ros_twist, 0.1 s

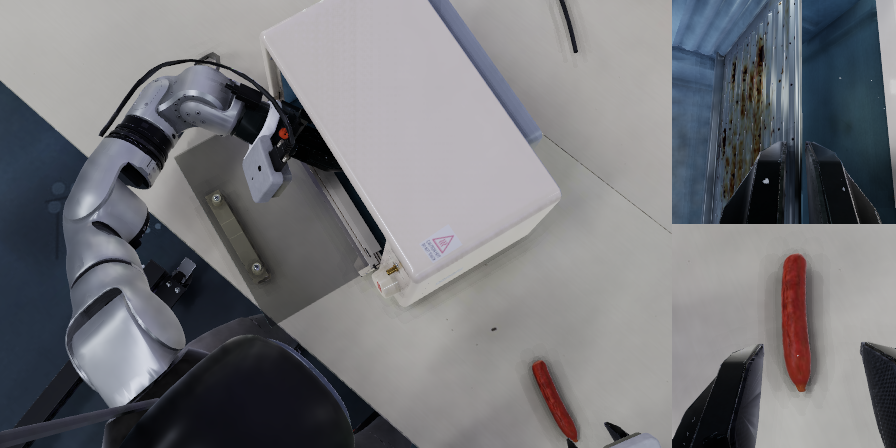R 249 -235 73, 35 67 -65, 91 -41 6, 40. L 293 159 81, 41 -83 -38, -50 14 -85, 8. Camera 69 -39 919, 19 18 -97, 69 -73 0

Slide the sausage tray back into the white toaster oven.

right_twist: {linear: {x: 0.000, y: 0.000, z: 0.000}, angular: {x: 0.00, y: 0.00, z: 0.00}}
right_gripper: {position: 0.040}
left_twist: {linear: {x: 0.000, y: 0.004, z: -0.010}, angular: {x: 0.00, y: 0.00, z: 0.00}}
left_gripper: {position: 0.000}
